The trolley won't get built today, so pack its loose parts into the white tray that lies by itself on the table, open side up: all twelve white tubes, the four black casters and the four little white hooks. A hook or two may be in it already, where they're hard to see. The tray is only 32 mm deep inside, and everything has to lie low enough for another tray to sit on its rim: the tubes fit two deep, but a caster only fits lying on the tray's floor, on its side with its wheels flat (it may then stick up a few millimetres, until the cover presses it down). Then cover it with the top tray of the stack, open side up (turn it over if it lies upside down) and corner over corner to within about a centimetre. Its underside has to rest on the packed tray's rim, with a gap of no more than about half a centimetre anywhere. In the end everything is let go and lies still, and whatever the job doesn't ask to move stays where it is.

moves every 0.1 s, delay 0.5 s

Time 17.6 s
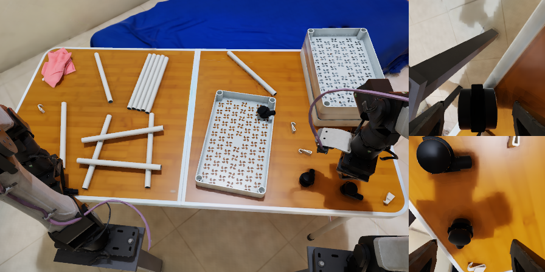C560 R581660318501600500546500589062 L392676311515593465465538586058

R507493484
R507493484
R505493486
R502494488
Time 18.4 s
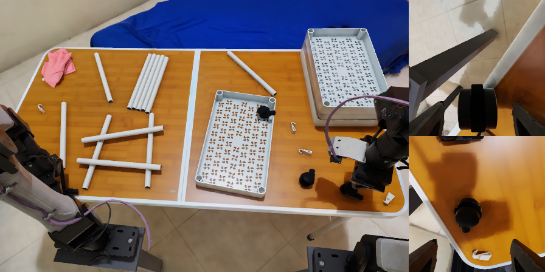C560 R586659312501600500544500590062 L392676311515593465465538586058

R500495492
R500497494
R500499497
hold
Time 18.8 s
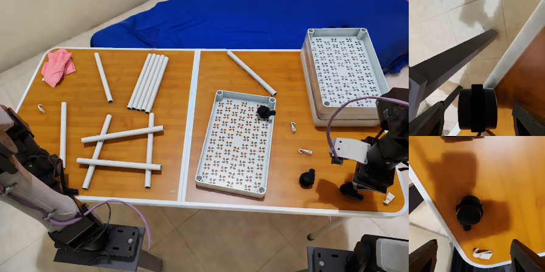C560 R586659312501600499543500590062 L392676311515593465465538586058

hold
hold
hold
R502513501501496500500 L500500500500500500487
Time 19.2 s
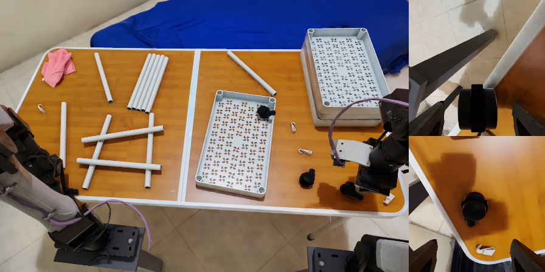C560 R586658310500600499542501591062 L392676311515593465465538586058

R503526501501493500500 L500500501500500500487
R503539502501491500500 L500500501500500500485
R503544507502491500500 L500500500500500500491
R503534512504493500500 L500500500500500500495
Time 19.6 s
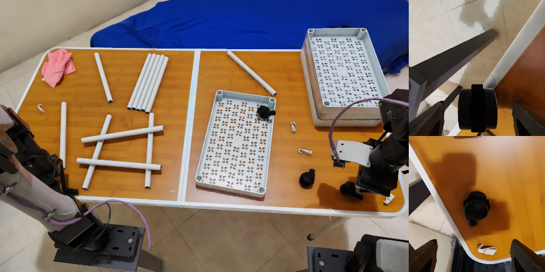C560 R586658309500600499542501591062 L392676311515593465465538586058

R503527514506495499500 L501500500500500500494
R503523515507497499500 L501500500500500500495
R502524512505498499500 L501500500500500500494
R501524510503499500500
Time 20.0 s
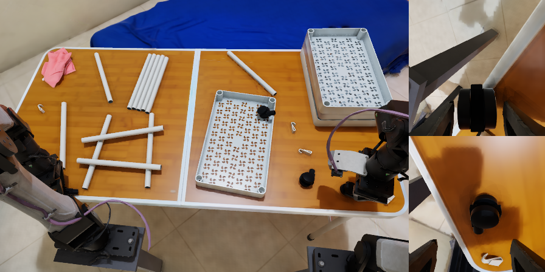C560 R587668306500600495536505593062 L392676312515593465465538586037

R501515510503500500500
R501508510504500500500
R501503508504500500500 L500500500500500500507
R500502505
